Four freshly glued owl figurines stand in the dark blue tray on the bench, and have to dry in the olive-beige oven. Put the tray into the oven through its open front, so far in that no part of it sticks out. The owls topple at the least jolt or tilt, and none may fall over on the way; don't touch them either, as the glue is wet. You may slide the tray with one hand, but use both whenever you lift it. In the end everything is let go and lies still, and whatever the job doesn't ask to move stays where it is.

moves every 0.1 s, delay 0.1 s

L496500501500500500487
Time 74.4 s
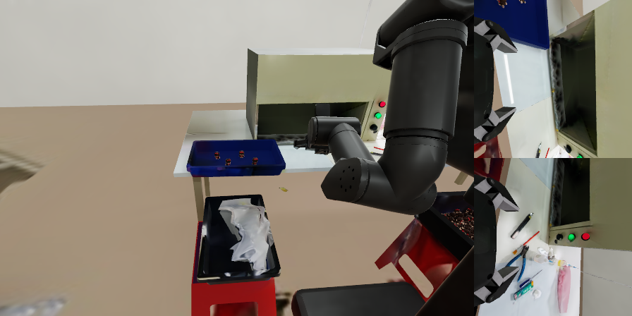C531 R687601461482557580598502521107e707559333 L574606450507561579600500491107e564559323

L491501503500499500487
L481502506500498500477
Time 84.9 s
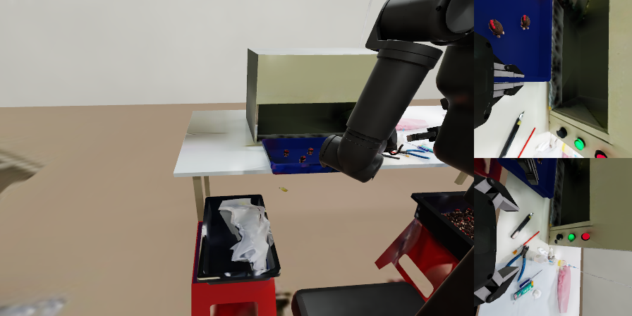C531 R687601461482557580598502521107e707559333 L626615467494560579600500507012e571570363

hold
hold
L500500500500500500514
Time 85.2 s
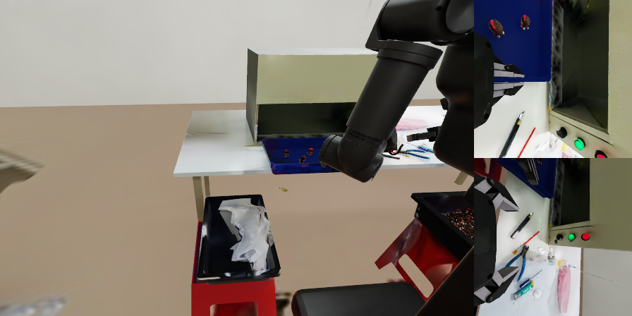C531 R687601461482557580598502521107e707559333 L626615467494560579600500507012e571570363

L500500500500500500505
hold
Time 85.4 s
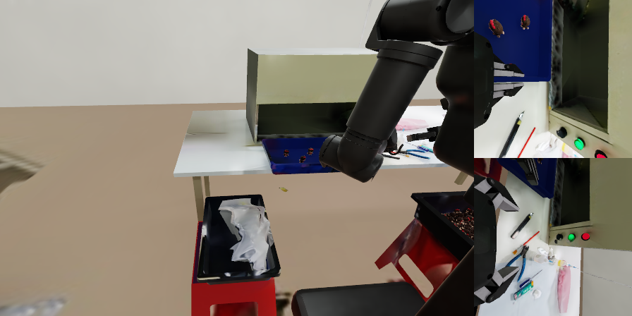C531 R687601461482557580598502521107e707559333 L627615467495560579600499507017e571570363

hold
hold
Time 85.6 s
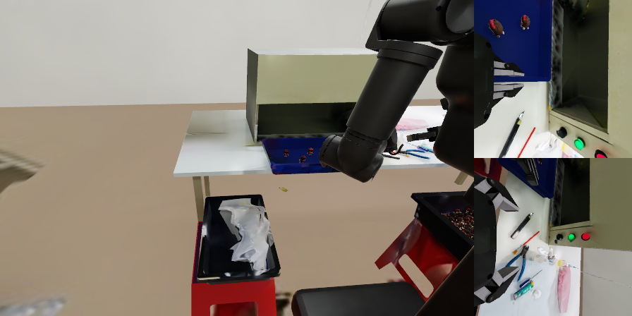C531 R687601461482557580598502521107e707559333 L627615467495560579600499507018e571570363

hold
hold
L500498500500500500511
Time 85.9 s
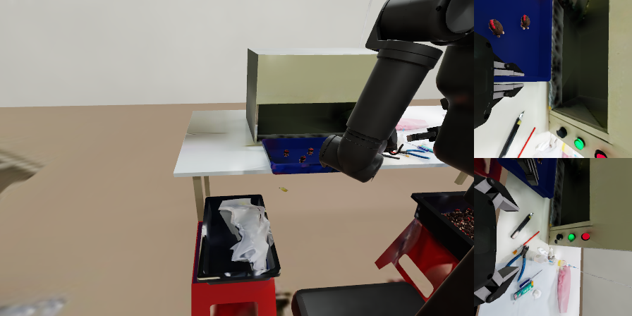C531 R687601461482557580598502521107e707559333 L627615467495560579600499507018e571570363

L500496500500500500511
Re516497502 L499490500500500500517
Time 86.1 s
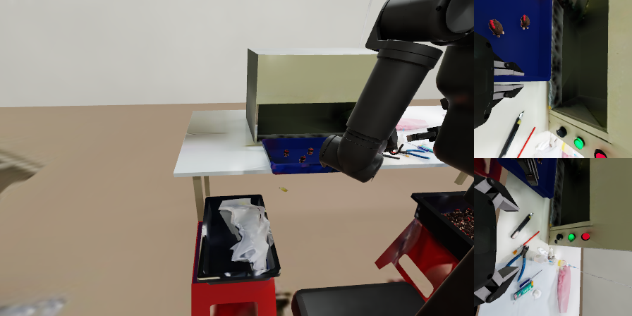C531 R687601461482557580598502521107e707559333 L627614467495560580600499507023e571570363

Re522496503 L498486500500500500511e491498507
L493484500501499500511e486497506
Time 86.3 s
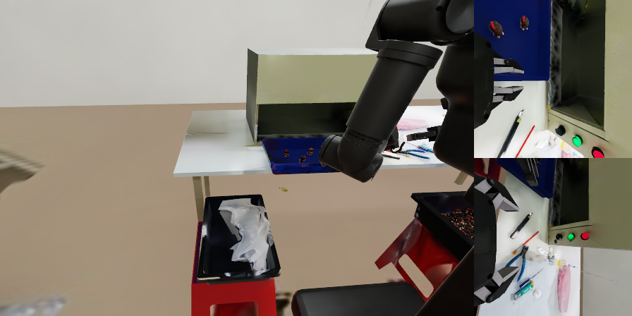C531 R687601461482557580598502521107e710559334 L627612466495561579600499507033e570569364

L489483499502500501506
R497501499500501500493 L482485496
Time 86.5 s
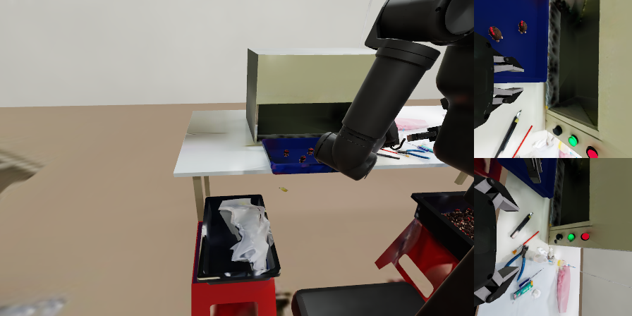C531 R687601461482557580598502521107e711559334 L625609466494560580600499508038e567569365

R495501499500501500493e520495503 L476488494502500500500
R490502498501501501487e520495503 L468493492503499500500
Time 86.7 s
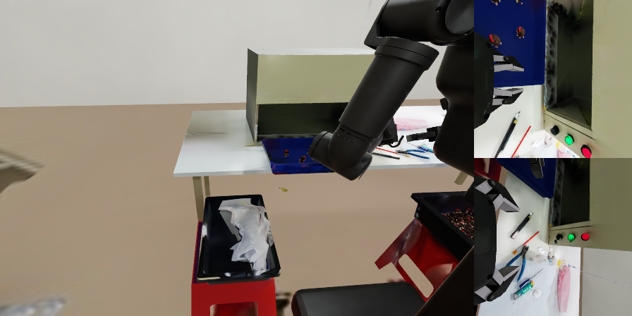C531 R686601461482557580598502520103e712559334 L622605465495559581600499507040e563568363

R488503497502500500491 L465496490503499500500
R489503496500500500494 L475499493
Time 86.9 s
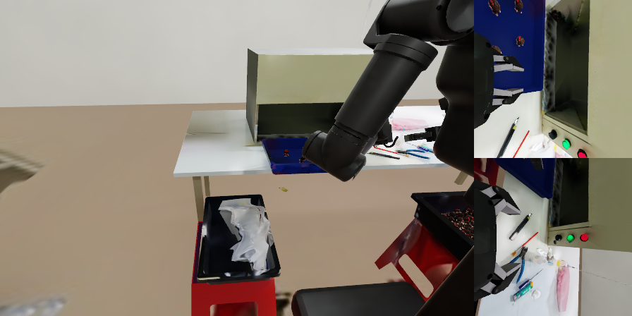C531 R684601461483556581598502520096e715558334 L615604464494557582600499508040e558567361

R488503496501501500491 L476499493501500501500
R484502497502502500492e508498502 L470499492502500500500
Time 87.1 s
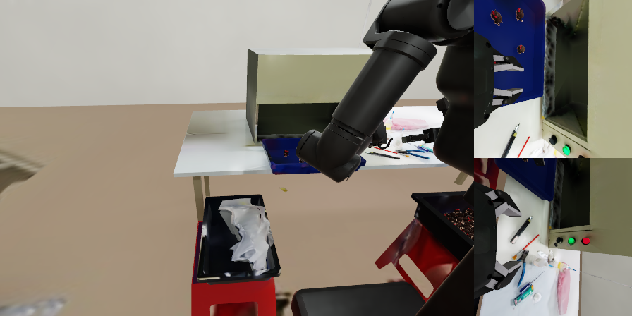C531 R682602460483555582598501520092e714558334 L610604462494556582600499508040e553565358

R482505495501502501495e510498503 L467501492502499501500
R481504495501501501492 L468501491502499501500
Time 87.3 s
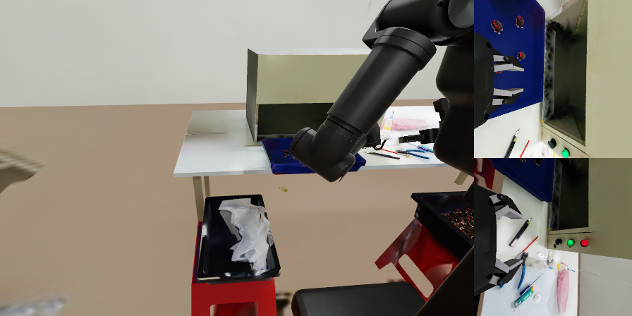C531 R679602460484554583598501518086e714558334 L604603461494555583600499508040e548563355

R480504495502502501492 L466500490503500500500
R479504495502502500494 L462501489503500500500
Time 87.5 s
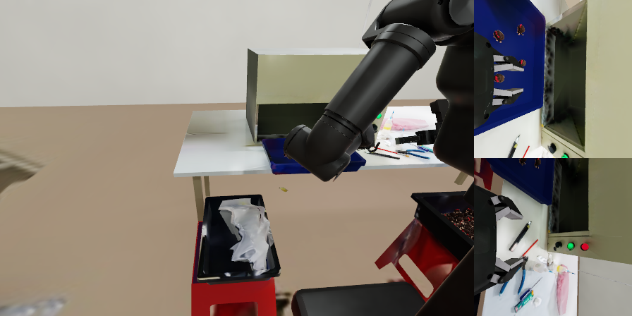C531 R675603459485552584599501517082e714558334 L598603459494553584600499508040e543560352

R486504495e510500506 L476502493
R485503496501502501492e512500508 L477502493501499501500e490490486
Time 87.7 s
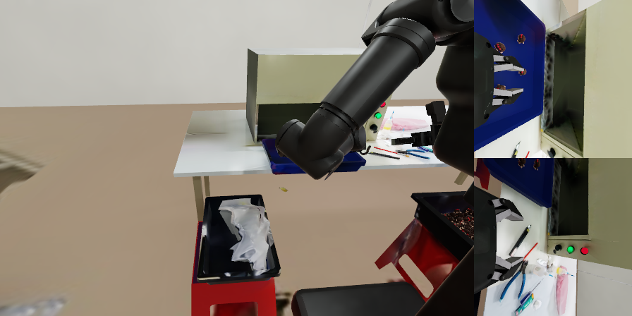C531 R671603458486551585599501516078e713558334 L591603458493552585600499508040e539557349

R483504496502502500493 L470501492503500500500e486485483
R477507493502502501495 L462502489503499501500
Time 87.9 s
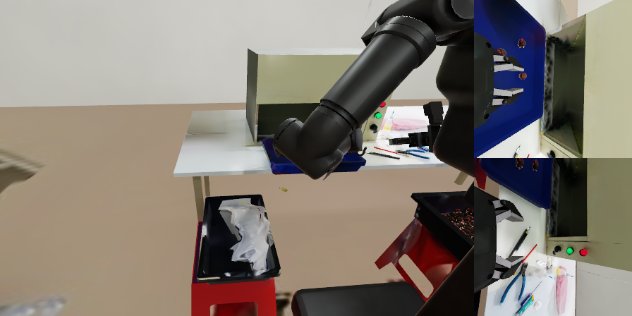C531 R668603458487550586599501515074e713559335 L586603456494550586600498508040e536554347

R484505495 L472503491
R484506494501502501492e505503508 L474503492501500501500
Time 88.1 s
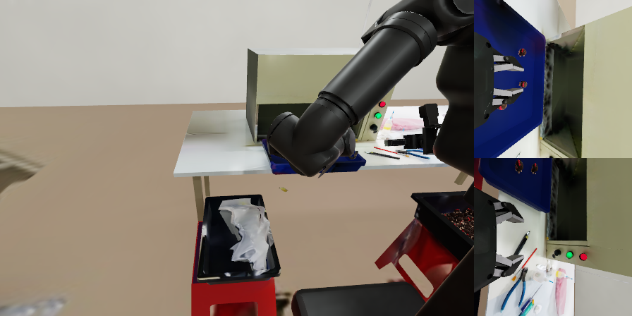C531 R663604457487548587599501514072e712559335 L580603454493548587600499509040e533551344

R482504495502503500492e505504511 L468502492502500500500
R476507493501502500495 L462504490502499501500
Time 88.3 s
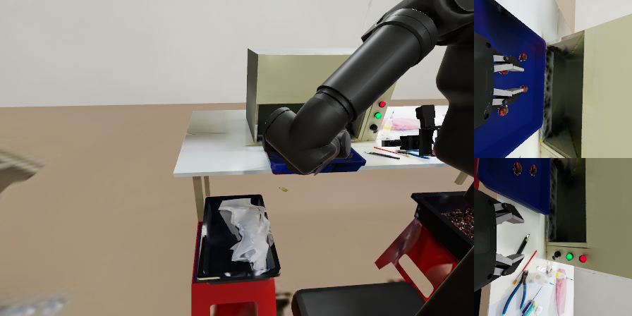C531 R659604456489546588599501512067e711560336 L574603453493547588600498509040e530548342

R485505495 L474503492
R485506495501502501492 L474504491502500501500
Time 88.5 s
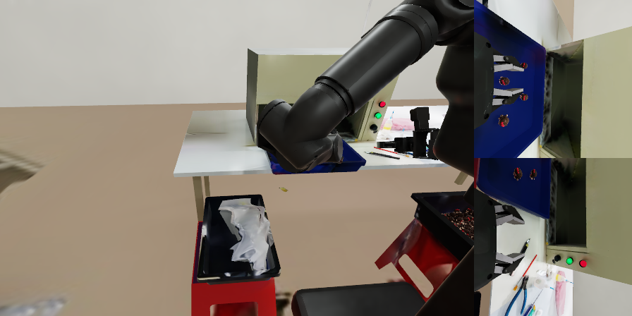C531 R654605455490545589599501511065e709561337 L568604452492546589600499509040e527544340

R483506495502503500492e500505512 L468503491503500501500
R477508492501503500495e500506515 L462507489502499502500
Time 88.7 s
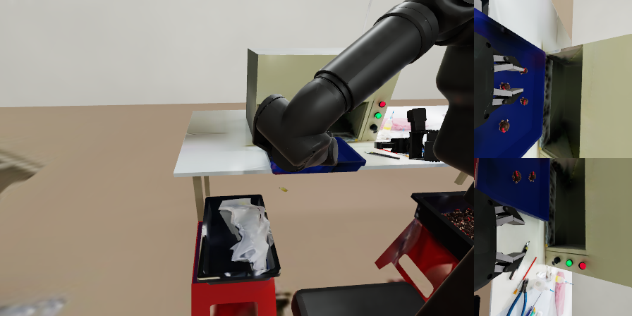C531 R651605455491543590600501510060e707562338 L563604450493544590600498509040e525541339

R487506495 L477504493e497492492
R487507495501502500492 L477505493501500501500e498493491
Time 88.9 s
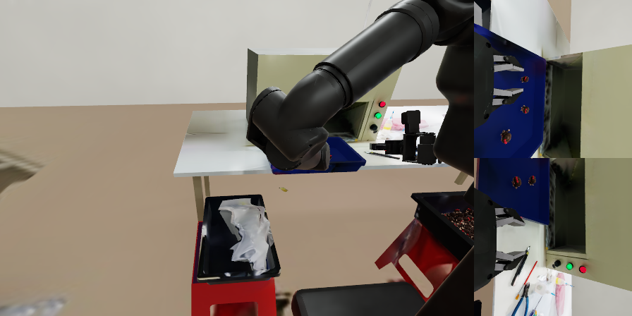C531 R646606454492542590600501509058e707563341 L556605448492542590600499509040e523538337

R484507494502503500492 L470504492502500500500
R482508492501502501494e499505515 L468505491
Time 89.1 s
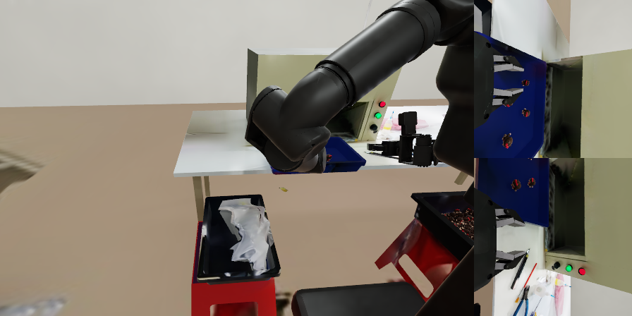C531 R642606453493540592600501508053e705564342 L552606447492541591600499509040e523537336

R486508494501503501491e503506519 L473505492502499501500
R488507496501502499492 L476504493
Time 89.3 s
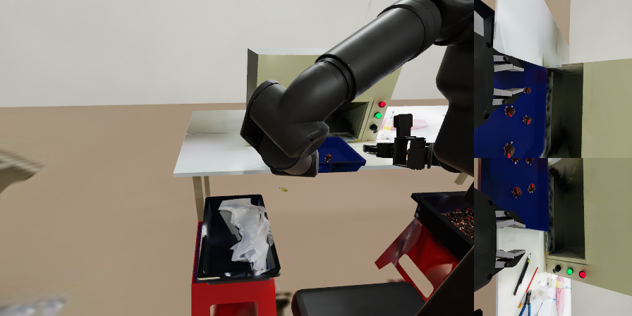C531 R638607452494538592600502506049e703565344 L546606446492540591600499510040e522535335

R490508495500502500495 L479506493
R496506496 L485503496501500501500
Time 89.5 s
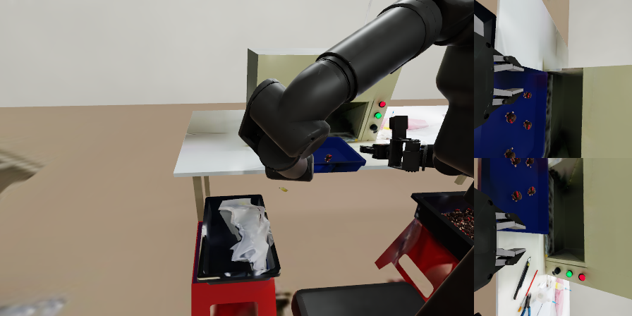C531 R634607451494537593600501506044e702565346 L541607444491539592599499510040e522534334

R499507496e508503516 L488502497
R500506497499503499500e510504519 L489502497
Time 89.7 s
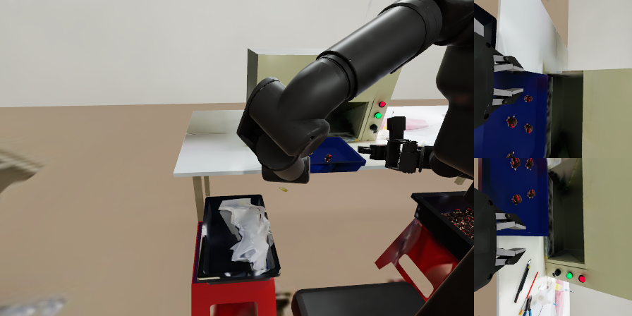C531 R632608451494536593600502505043e700566347 L539608444491538592600499510040e521534334

R500506499 L490502497
R500507497 L491501498501500500500
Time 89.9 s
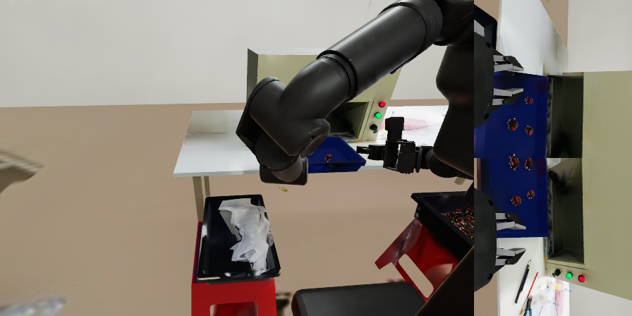C531 R631608451495536593600502505043e701567350 L537608443491538592599499510040e521534334

R502507497499502500500 L491501498e503501496
R504506497e509502513 L494501498
